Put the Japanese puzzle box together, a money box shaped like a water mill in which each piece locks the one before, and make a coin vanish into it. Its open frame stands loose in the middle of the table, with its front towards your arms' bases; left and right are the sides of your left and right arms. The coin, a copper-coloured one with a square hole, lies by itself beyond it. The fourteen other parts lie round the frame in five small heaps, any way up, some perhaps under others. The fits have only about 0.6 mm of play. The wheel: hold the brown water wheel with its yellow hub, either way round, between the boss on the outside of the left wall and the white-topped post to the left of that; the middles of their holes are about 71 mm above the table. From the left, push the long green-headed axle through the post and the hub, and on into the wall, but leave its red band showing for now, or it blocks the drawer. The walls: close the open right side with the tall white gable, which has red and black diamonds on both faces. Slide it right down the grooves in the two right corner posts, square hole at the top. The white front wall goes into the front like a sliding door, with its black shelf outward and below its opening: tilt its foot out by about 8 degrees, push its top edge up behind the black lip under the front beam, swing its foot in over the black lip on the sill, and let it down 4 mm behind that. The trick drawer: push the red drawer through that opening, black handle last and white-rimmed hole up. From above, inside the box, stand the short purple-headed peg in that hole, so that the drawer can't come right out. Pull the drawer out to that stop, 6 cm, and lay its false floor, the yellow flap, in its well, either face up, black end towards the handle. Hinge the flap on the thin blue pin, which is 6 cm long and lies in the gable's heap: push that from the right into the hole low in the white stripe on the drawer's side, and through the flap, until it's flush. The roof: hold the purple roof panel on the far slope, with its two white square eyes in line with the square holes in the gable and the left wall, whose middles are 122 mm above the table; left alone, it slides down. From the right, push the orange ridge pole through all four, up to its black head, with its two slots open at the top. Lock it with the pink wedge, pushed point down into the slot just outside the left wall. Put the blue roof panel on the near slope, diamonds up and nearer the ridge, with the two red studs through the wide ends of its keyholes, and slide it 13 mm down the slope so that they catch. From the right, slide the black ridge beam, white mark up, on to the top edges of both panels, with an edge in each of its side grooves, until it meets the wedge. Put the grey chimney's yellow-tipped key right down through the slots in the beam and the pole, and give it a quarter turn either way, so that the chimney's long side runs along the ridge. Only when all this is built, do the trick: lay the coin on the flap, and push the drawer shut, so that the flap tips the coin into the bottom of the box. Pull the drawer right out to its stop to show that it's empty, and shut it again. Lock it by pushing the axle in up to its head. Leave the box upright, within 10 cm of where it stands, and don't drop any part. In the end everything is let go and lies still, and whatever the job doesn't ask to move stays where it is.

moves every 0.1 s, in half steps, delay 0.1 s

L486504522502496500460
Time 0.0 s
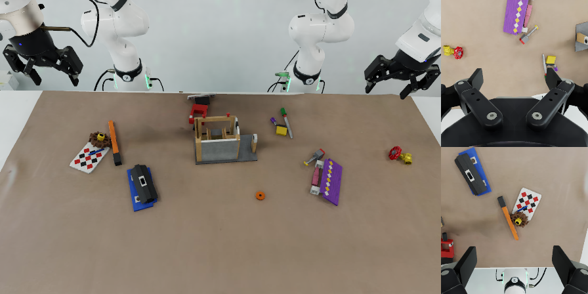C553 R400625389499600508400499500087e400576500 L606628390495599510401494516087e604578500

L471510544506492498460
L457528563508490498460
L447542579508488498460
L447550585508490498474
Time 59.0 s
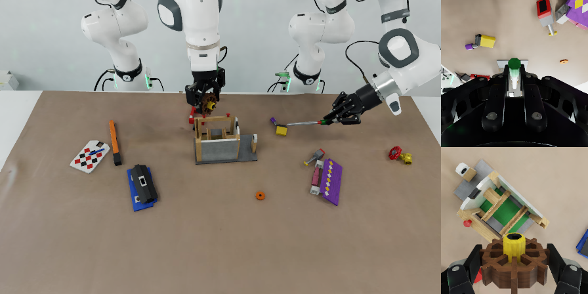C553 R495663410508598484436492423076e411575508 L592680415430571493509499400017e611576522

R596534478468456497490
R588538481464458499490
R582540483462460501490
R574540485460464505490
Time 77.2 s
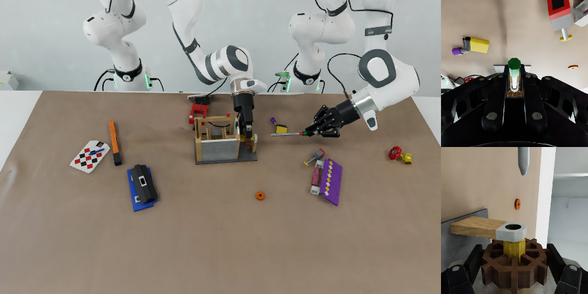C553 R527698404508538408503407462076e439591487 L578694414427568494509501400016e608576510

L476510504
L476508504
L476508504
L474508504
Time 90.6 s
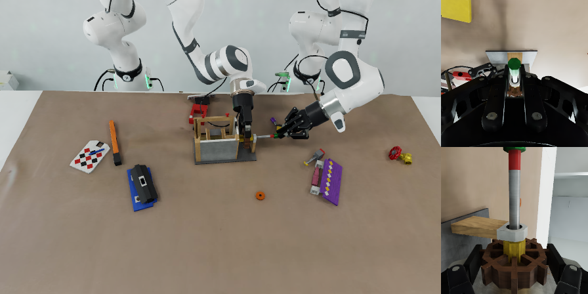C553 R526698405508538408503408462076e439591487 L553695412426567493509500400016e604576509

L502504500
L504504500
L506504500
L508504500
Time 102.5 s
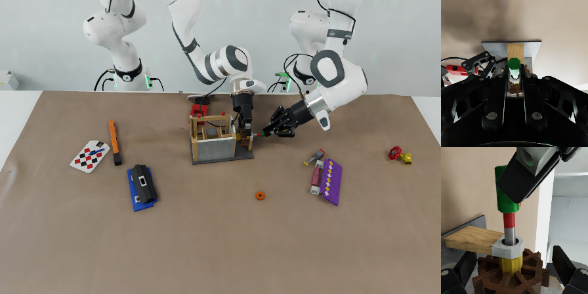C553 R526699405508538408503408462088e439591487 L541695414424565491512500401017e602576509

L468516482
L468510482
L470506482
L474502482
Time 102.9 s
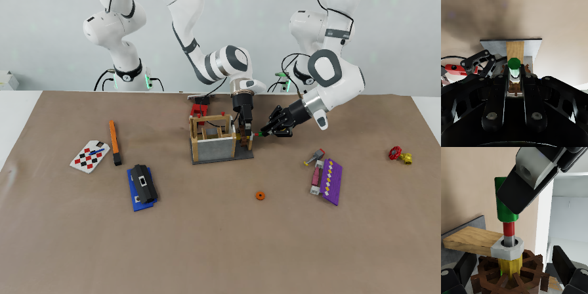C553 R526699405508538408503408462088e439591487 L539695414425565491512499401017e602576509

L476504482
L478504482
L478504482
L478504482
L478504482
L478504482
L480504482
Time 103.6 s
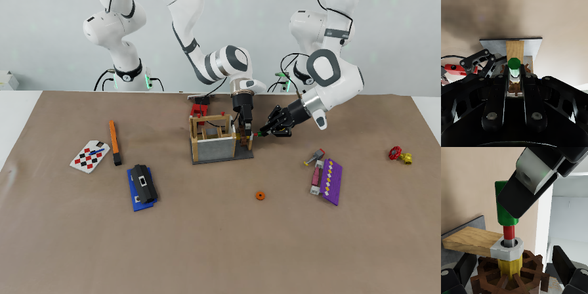C553 R526699405508538408503408462088e438591488 L539695414425565491512499401017e602576509

L480504482
L480504482
R498490522 L492502490
R495482542 L502500500
R491466556502502496500 L502500500500500500516
R487452566506504490500 L502500500500500500516
R479432554512510476500 L502500498500500500516
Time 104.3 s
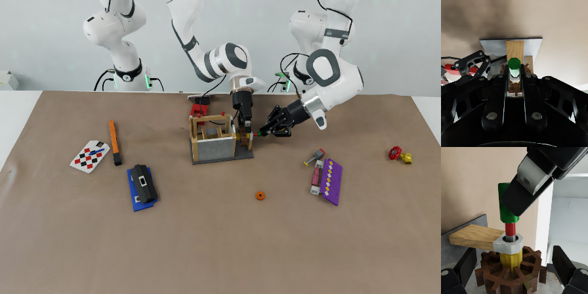C553 R526696409509539408502408461088e436588490 L538695414425565491511499401024e602576509

R467420535519514466500 L504500496500500500509
R450416515525520458500 L526488494
R438420503527522456500 L544474497
R426426497529524456460 L562458499498500496500
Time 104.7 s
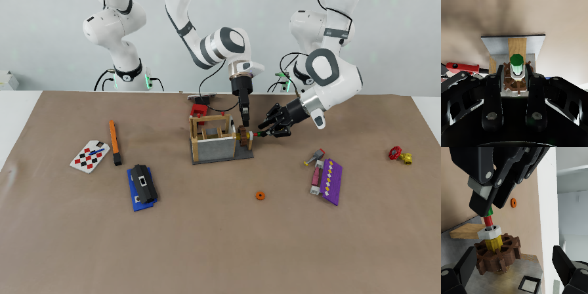C553 R524684413511547412483414452088e428582498 L538694415424565491511499401033e602576511

R422432499529524456460 L576448505496502492500
R416440499529526456460 L584436511490508480500
R414442501529528456460 L586430517486514470500
R412448501527528458472 L586426521485520466500
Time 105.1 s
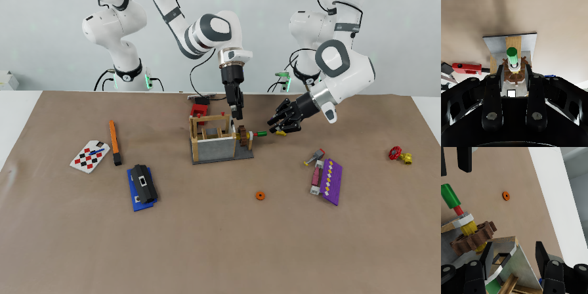C553 R514675412513557419460428443046e417577507 L547685414430571492505494400033e606576519

R412452501527528460478 L584426521483522464500
R430466503520524470492 L568448517486516470500
R428470503520524472500 L568452513488516470500
R426472503522524472500 L572454513491518468500
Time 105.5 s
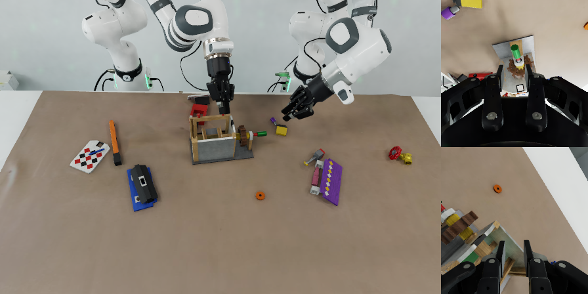C553 R504668411514563424441444442025e408575515 L556674417440580493493486401033e609576531

R436478501520518478500 L566462507492516472500
R426474499520520478500 L572452503492518470500
R418474499522522476500 L578448505491520466500
R428480501518518480500 L570456503492518470500
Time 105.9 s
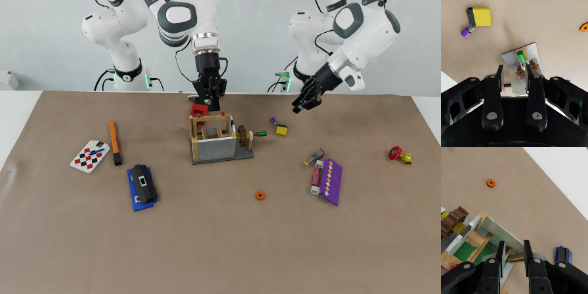C553 R494665410515570430428459444025e402574520 L565668420452587495479483404033e610577538

R422478501520520478500 L574452503493520468500
R416480505524524474500 L582452505495522464500
R432486507520518480500 L570462501494518470500
R428486507520518478500 L572462501494522470500
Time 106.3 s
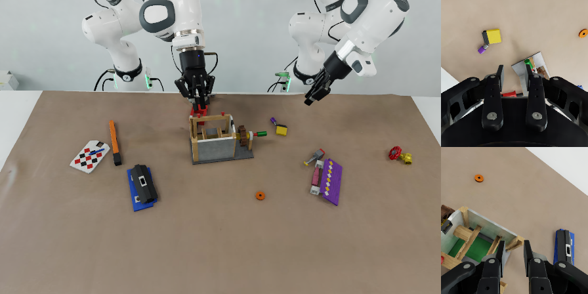C553 R482661408515575435418473450025e396574525 L574661422465593496467484407033e610578542

R424490511524522476500 L578466503497526466500
R438494511520518480500 L568474503496524470500
R432494511520518482500 L568476501498524470500
R434498513522520482500 L566482501498524472500
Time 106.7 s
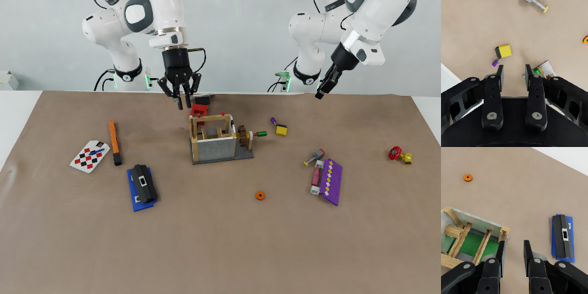C553 R472660407517578440411487457025e389575529 L581656423477597497455487412033e609579544

R434500513524520484500 L566484501500524472500
R454500513518512488500 L552488499500518478500
R462502515516510490500 L546492497500516480500
R468504517516508492500 L542496497500514482500
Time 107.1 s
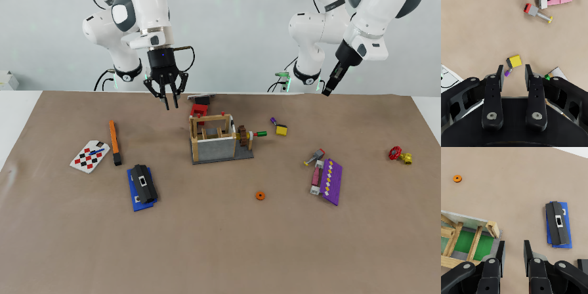C553 R464659406518581444406497465025e385576531 L587655424487599499446492416033e609579544

R470506516516508492500 L542496497500514482500
R472504516514506494500 L540496497500512484500
R476502516512506494500 L538496497502512486500
R480502516512504494500 L536496497502510486500
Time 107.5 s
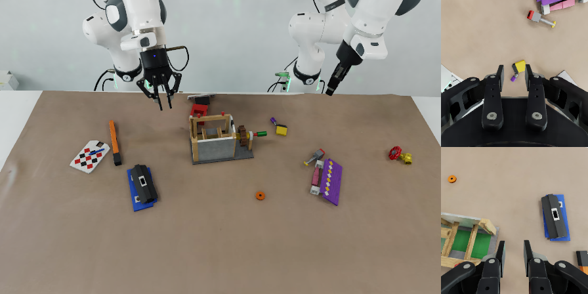C553 R459660406518583447405501470025e383577531 L590655425492600499441495419033e608579544

R482502516512504494500 L536496497502510486500
R482502516512504494500 L534496495500510486500
R484502516512502496500 L532496495500508488500
R490502518510500496500 L530496494500506490500
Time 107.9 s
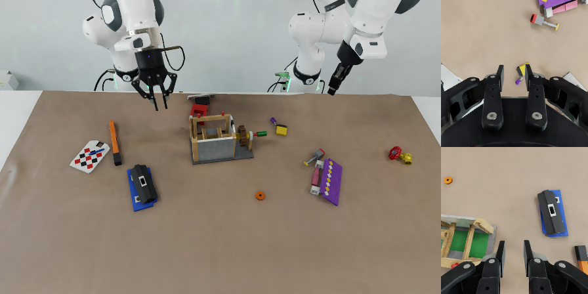C553 R456660405518584449404505474025e381577532 L591655425496600499438497422033e608579544

R496502518508498498500 L528496494502504492500
R500502518508498498500 L526496494502504492500
R502502518508498498500 L524496494502504492500
R502502516506498498500 L524496494500504494500
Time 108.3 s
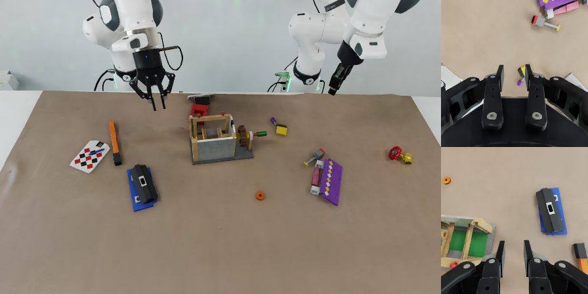C553 R455660406518584449403505475025e381577532 L592655425497600500438498422033e608579544

R502500516506496500500 L524496492500504494500
R500500514 L520496494
R500500510 L512498494
R500498504 L504500496
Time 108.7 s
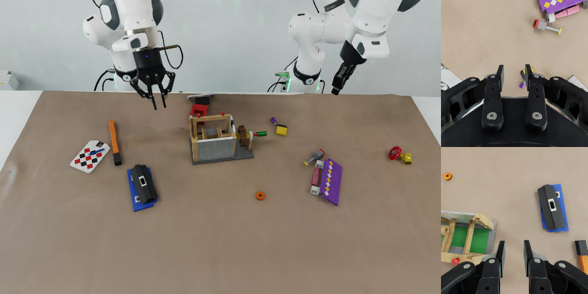C553 R456660407519585452404506473025e380578533 L595654425499600499436499423033e607579544

L500502496
L498504496
L500504496
L500504496
L500504496
L500502496
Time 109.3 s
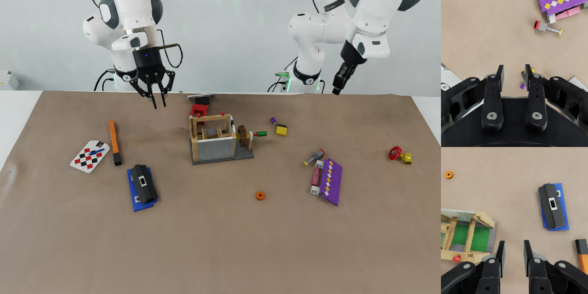C553 R456660408519586452404506473025e379578533 L595654425500600500436499423033e607579544

hold
hold
R470504496508512494500
R440508493516522486500
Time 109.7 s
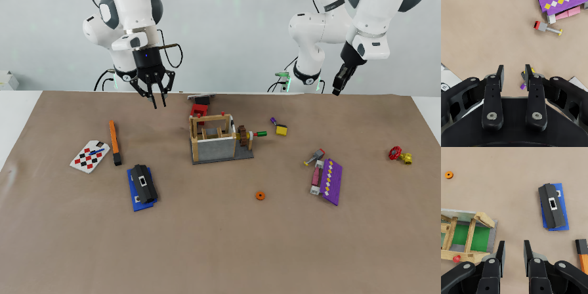C553 R455660408519586453404507474025e379578533 L595654424500600500436500423033e607579543

R436506491516522486500
R424502491518526486500
R418502493522528486500
R432500493518524488500
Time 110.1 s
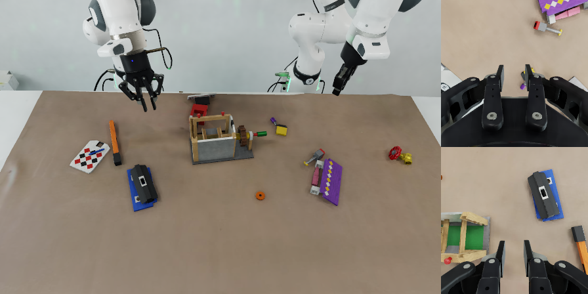C553 R445663407521589460402517488025e376579533 L595654424500600500436500423033e607579543

R422500489518528488500
R416504485520532488500
R428502485518528492500
R422506483520530492500
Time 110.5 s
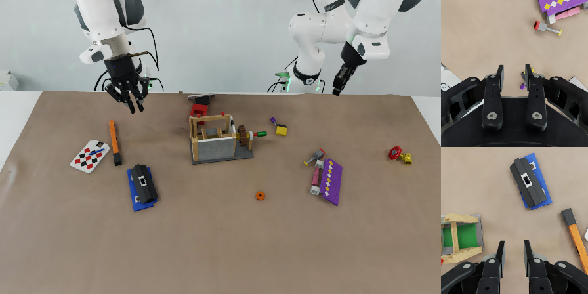C553 R435665407522592468403524503025e374580534 L595654424500600500436500423033e607579543

R418512481522534490500
R430510481518530494500
R422518477520534494500
R418526475524538496500
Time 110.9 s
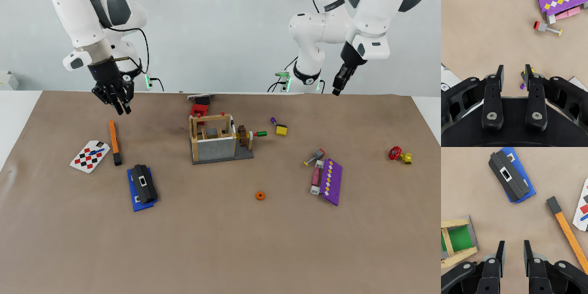C553 R425667408525594474406529517025e373580534 L595654424500600500436500423033e607579543

R432524473520534498500
R425532467524538500500
R421540465528542500500
R435534467522534502500
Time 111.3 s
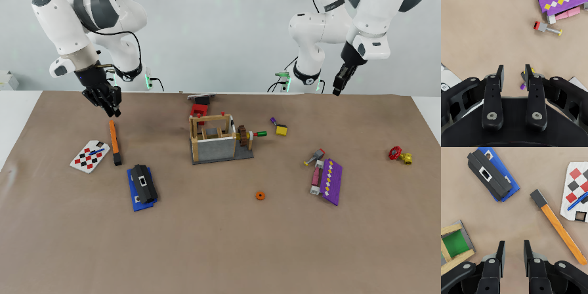C553 R417671408527595482411532534025e375579532 L595654424499600500436500423033e607579543

R429542465524538504500
R425548467528542504500
R416560469534548505500
R411568467536550507500
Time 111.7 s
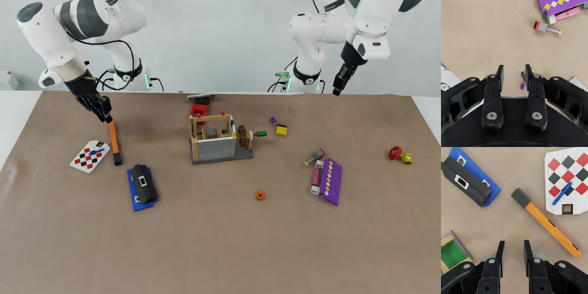C553 R409678407528596490419529552025e378577526 L595654424499600500436500423033e607579543

R415576465538552509500
R419582465538552511500
R427588467540552513500
R432590469538550515500
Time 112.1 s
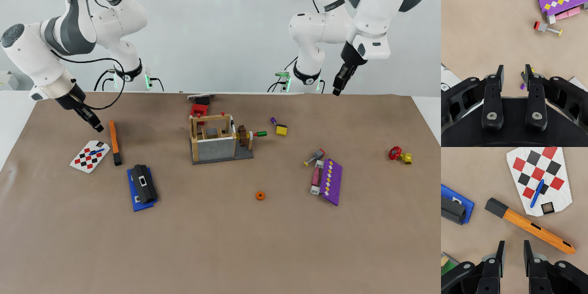C553 R400688406529596501434520572025e385576515 L595654424499600500436500423033e607579543

R444570471530538516500
R452566473524532516500
R462558475520526514500
R464554479518524512500
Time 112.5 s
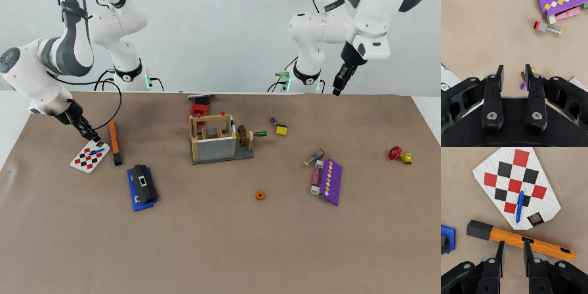C553 R397698405527596508445508583025e393576503 L595654424499600500436500423033e607579543

R466544481516520512500
R470540482512516512500
R474534484508512510500
R478532484506510510500
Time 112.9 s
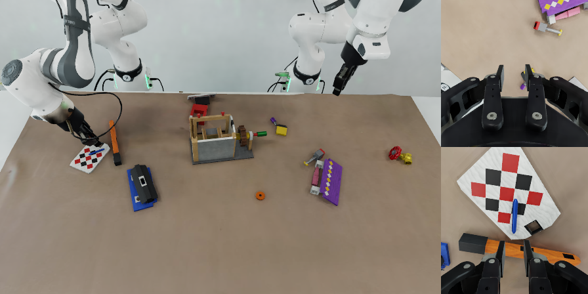C553 R396703405526596512449503586025e396577498 L595654424499600500436500423033e607579543

R478530484504510510500
R480532482504508510500
R480534482502508510500
R480534482502506510500
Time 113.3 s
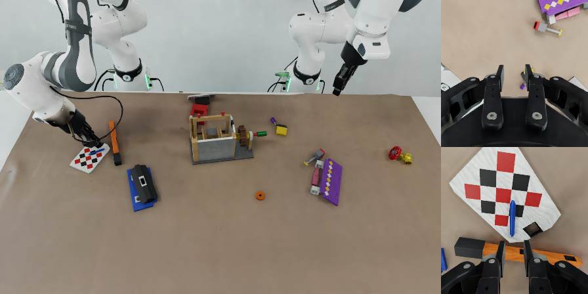C553 R396705406527596513451502587025e398577496 L595654424499600500436500423033e607579543

R480530482502506510500
R480526482500504510500
R480522480500504510500
R480520480500504508500
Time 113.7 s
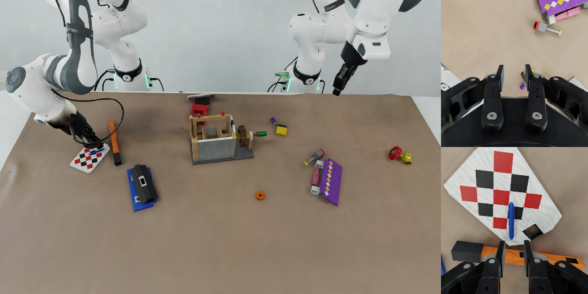C553 R396706406526596513451501587025e399577495 L595654424499600500436500423033e607579543

R480520482500504508500
R478520482500504508500
R480518484500502508500
R484512486500502506500
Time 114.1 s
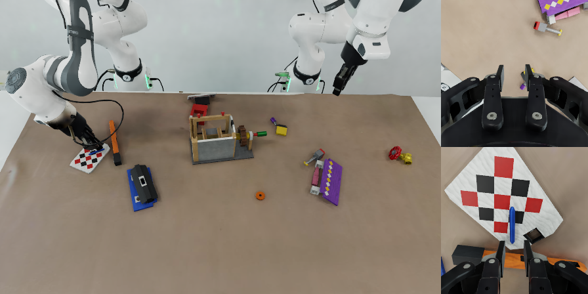C553 R395708405525596513452501588025e399578493 L595654424499600500436499423033e607579543

R490506488
R496500492
R500496498
R502494502
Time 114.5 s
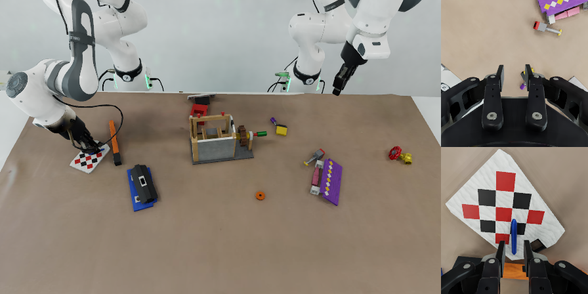C553 R393709403522597513452499588025e401579491 L595654424499600500436499423033e607579543

R502494504
R504494504
R504494504
R504494504
R504494504
R504494504
R504494504
R504494504
R504496504
R502496506
